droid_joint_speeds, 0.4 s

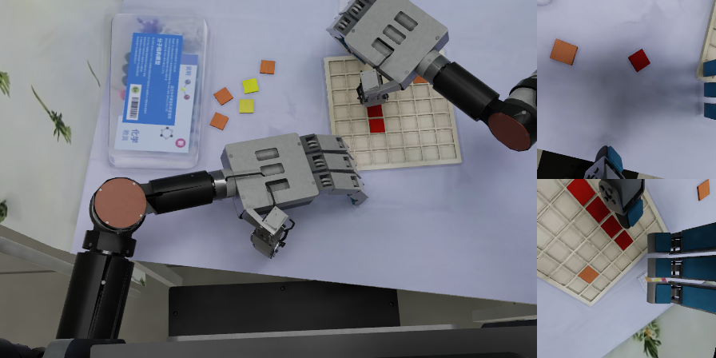R joints -12 89 105 63 -46 -60 -20, 527 -147 59, 14 -24 -96, -98 -17 -10, 17, tips -99 -68 134, -90 -97 126, -65 -114 123, -39 -129 119. L joints -83 -111 -76 94 -49 -66 -103, 271 -3 33, -12 15 -98, 70 -69 -19, 142, tips -105 37 147, -155 202 129, -125 219 128, -94 234 127. Camera 85 36 907, 28 -1 -96, -4 -100 0

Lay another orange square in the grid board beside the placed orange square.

[-0.13, 0.07, 0.34, -0.20, -0.39, 0.28, 0.09, 0.86, 0.000, 0.000, 0.000, 0.000, 0.000, 0.000, 0.000, 0.000, 0.000, 0.000, 0.000, 0.000, 0.00, 0.00, 0.00, 0.00, 0.00, 0.00, 0.00, 0.02, 0.000, 0.000, 0.000, 0.000, 0.000, 0.000, 0.000, 0.000, 0.000, 0.000, 0.000, 0.000]
